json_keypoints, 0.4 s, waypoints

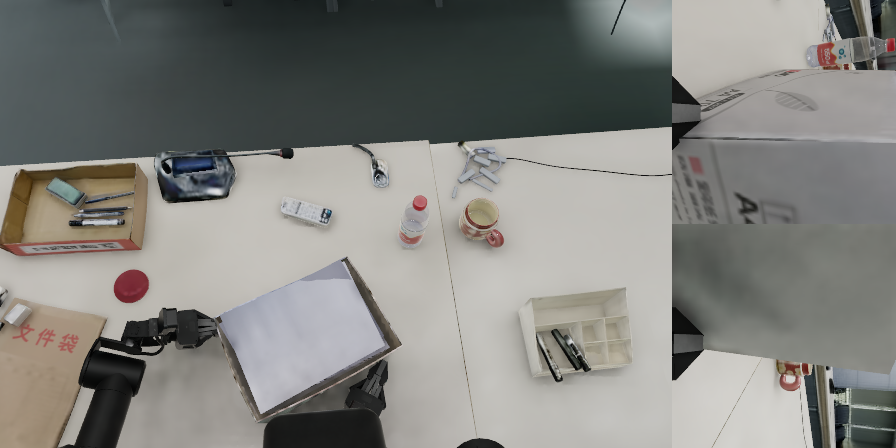R 252 -122 70, 85 -49 -19, -50 -87 2, 0. L 366 231 66, 13 -92 -36, -99 -13 -2, 0. Camera 77 -30 1325, 39 0 -92, -4 -100 -2
{"right": {"points": [150.2, -62.9, 92.7, 257.2, -112.9, 69.5, 247.3, -130.3, 69.8]}, "left": {"points": [350.7, 341.7, 109.1, 355.9, 229.7, 65.3, 375.8, 232.2, 65.8]}}

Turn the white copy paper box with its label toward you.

{"right": {"points": [150.3, -62.4, 94.2, 257.5, -112.2, 71.1, 247.6, -129.6, 71.3]}, "left": {"points": [351.7, 340.9, 107.5, 357.9, 228.7, 64.3, 377.8, 231.4, 64.8]}}
